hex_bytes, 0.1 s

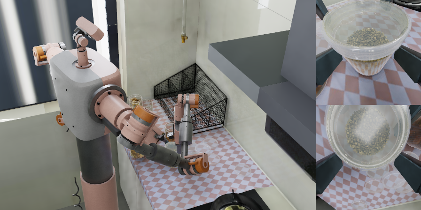R 107 1241 1436, 1 100 0, 3 0 100, 75. L 50 1276 1447, 76 58 -31, -37 0 -93, 77. Camera 1354, 0 56 83, 100 0 0

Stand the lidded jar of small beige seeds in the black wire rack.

7FA7E98018078038E11AD8008008008008008001A7
